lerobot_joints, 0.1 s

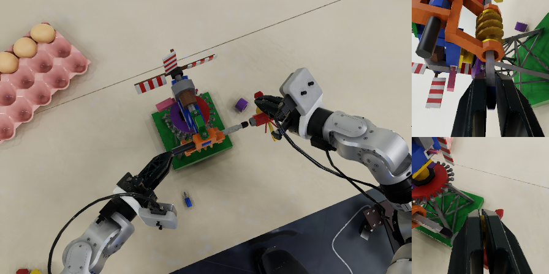R joints -35 -49 0 -16 63 58 4, 356 -123 142, 71 54 -45, 54 -83 -14, 2. L joints -39 53 -43 12 29 -36 10, 324 58 111, 52 -85 -11, -25 -3 -97, 8. Camera 141 53 829, 26 -9 -96, -33 -94 0
{"right_j1.pos": -35.5, "right_j2.pos": -48.8, "right_j3.pos": -0.1, "right_j4.pos": -15.6, "right_j5.pos": 63.0, "right_j6.pos": 57.9, "right_j7.pos": 4.2, "right_grip.pos": 3, "left_j1.pos": -39.2, "left_j2.pos": 52.9, "left_j3.pos": -42.9, "left_j4.pos": 11.9, "left_j5.pos": 28.7, "left_j6.pos": -35.6, "left_j7.pos": 10.0, "left_grip.pos": 10}

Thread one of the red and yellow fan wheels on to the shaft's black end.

{"right_j1.pos": -35.3, "right_j2.pos": -48.8, "right_j3.pos": -0.1, "right_j4.pos": -16.5, "right_j5.pos": 62.9, "right_j6.pos": 57.9, "right_j7.pos": 3.6, "right_grip.pos": 0, "left_j1.pos": -39.2, "left_j2.pos": 52.9, "left_j3.pos": -42.9, "left_j4.pos": 11.9, "left_j5.pos": 28.7, "left_j6.pos": -35.6, "left_j7.pos": 10.0, "left_grip.pos": 0}
